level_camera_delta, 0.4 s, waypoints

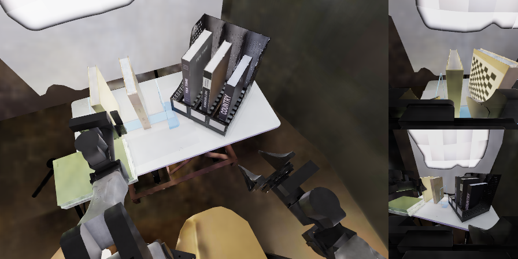R 165 579 184, -57 8 82, 82 0 57, 74. L -291 603 336, -28 13 95, 96 2 28, 69. Camera 744, 0 90 44, 100 0 0

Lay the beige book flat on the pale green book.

R500500500500500500500 L501516507496499497501
